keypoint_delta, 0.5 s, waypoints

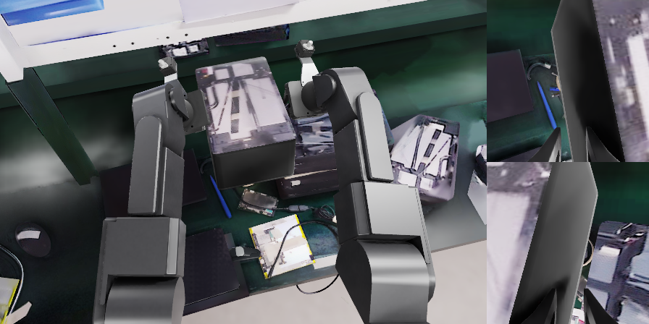R 90 689 527, -45 82 36, 88 32 36, 19. L -92 689 492, 27 86 43, 94 -34 9, 18. Base. Camera 992, 0 87 50, 100 0 0

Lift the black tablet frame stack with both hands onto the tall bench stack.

R500500500496499498505502502 L500500500507498501494502499 B510494472
